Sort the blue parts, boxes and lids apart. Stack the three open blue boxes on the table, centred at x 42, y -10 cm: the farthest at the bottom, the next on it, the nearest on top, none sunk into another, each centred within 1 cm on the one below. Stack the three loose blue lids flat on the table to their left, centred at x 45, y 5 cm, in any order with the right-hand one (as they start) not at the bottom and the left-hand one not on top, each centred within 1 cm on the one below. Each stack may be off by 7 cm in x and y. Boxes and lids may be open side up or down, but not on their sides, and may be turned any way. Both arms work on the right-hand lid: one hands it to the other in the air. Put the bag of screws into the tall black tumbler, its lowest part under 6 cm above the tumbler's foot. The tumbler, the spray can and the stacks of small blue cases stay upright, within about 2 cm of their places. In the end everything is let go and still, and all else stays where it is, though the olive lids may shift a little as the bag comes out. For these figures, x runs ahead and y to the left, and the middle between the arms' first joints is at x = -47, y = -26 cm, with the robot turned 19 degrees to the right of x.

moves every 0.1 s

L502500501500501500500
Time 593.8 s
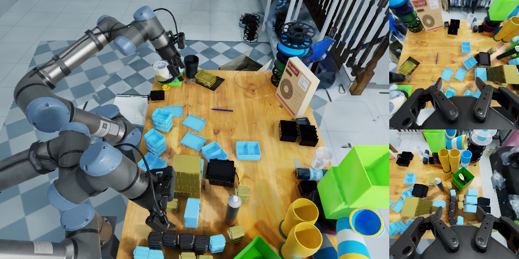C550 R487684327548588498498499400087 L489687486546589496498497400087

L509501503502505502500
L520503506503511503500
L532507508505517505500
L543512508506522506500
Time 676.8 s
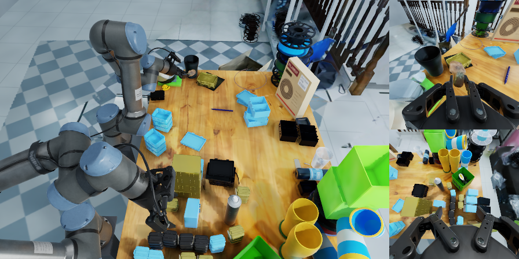C550 R487684327548588498498499400087 L488754578565562544556499417031

L492438485
L492443481
L493452480
L493463482
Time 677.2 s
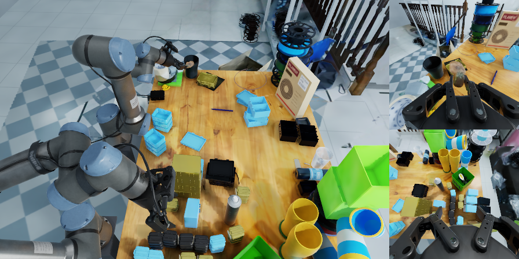C550 R487684327548588498498499400087 L486734572565562544556499417031

L495477488
L498489494
L500498499
L500499500
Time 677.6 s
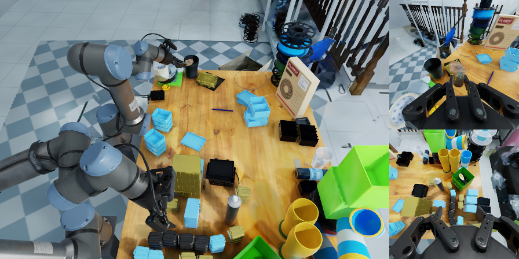C550 R487684327548588498498499400087 L485730569565562544556500417031

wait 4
L500500503500500501490
L500501510500500503490
L501503520499501507490
L502505529498502511490
L504507537497504514490
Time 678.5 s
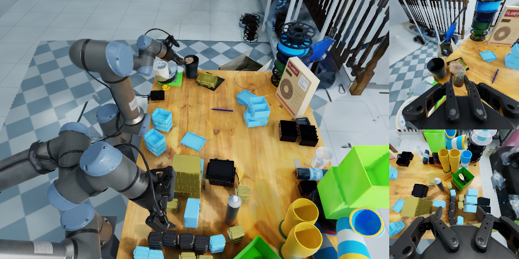C550 R487684327548588498498499400087 L485731577560568542555504416031

L504508543497505517490
L505509547496507519490
L506510547495509522490
L506511546494511523490
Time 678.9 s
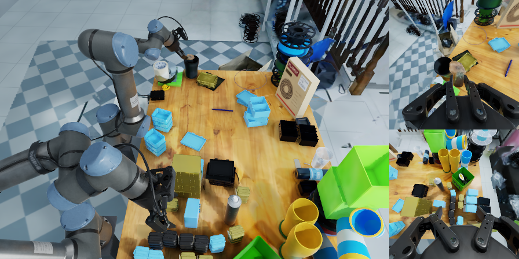C550 R487684327548588498498499400087 L487734594545583533545511411031

L507511543494513525490
L506510540494514526490
L507509535494516526490
L505507530493517525490
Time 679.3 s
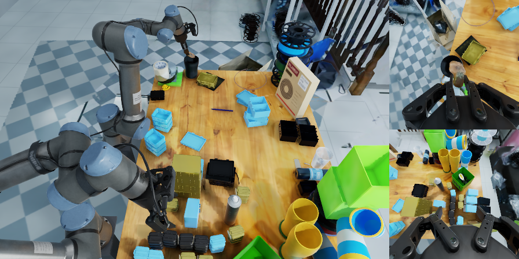C550 R487684327548588498498499400087 L489737608520596520524515404031

L505505525492518524490
L505503521492518524490
L505501517493518522490
L504500513493517520490
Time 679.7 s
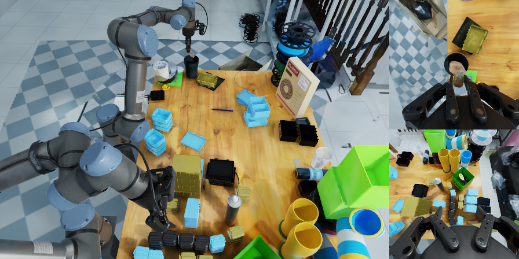C550 R487684327548588498498499400087 L490737616495599509498509400031

L502499510493515517490
L502499507494512514490
L502500505496509510490
L502500502497506506490
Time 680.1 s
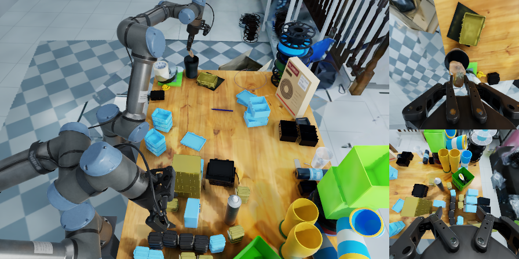C550 R487684327548588498498499400087 L491736618480598505483501402031

L501501501499503503490
hold
L500502500
hold
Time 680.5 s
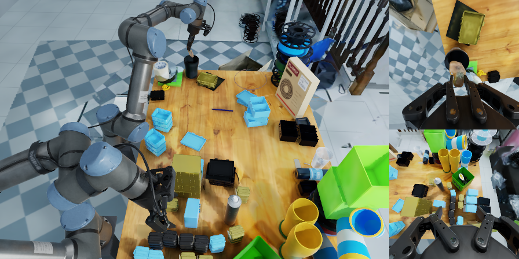C550 R487684327548588498498499400087 L491736619478598504481500402031

hold
L500507500
L499513500
L499518500
L499518500
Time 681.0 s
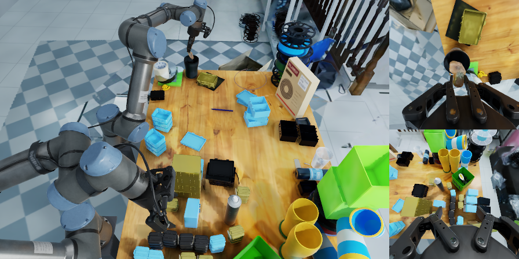C550 R487684327548588498498499400087 L491740618478598504481500402031

L499518501
L499514501
L499515501
L499515501
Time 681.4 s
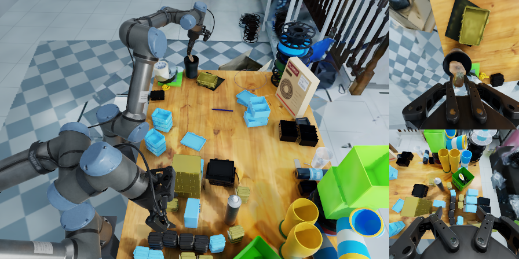C550 R487684327548588498498499400087 L491745619478598505481500402031

L499518501
L499517501
L499518500
L499515500
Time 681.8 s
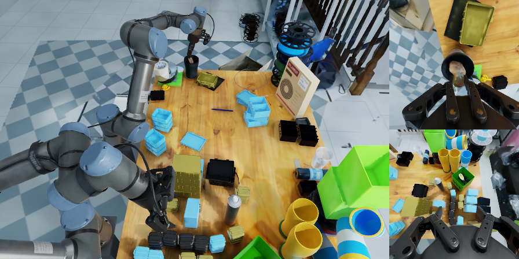C550 R487684327548588498498499400087 L491751619478598505481500402031

L499515500
L499515501
L499518501
L499518501
